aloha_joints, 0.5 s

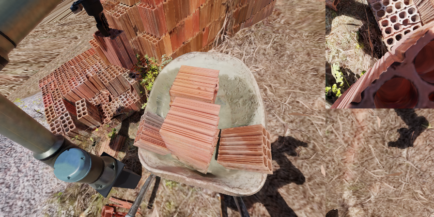R joints 45 -126 110 -96 -70 -40, 383 -558 806, 49 2 -87, -1 100 1, 88. L joints 93 -79 70 -83 -88 54, 571 668 758, 1 4 -100, 77 63 3, 32. Camera 119 46 1041, 41 42 -81, 45 -87 -22
[1.618, -1.370, 1.228, -1.450, -1.542, 0.945, 0.37, 0.794, -2.201, 1.925, -1.675, -1.215, -0.707, 1.00]

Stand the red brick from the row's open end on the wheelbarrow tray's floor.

[1.267, -1.030, 0.798, -1.345, -1.557, 0.395, 0.25, 0.794, -2.201, 1.925, -1.675, -1.215, -0.707, 1.00]
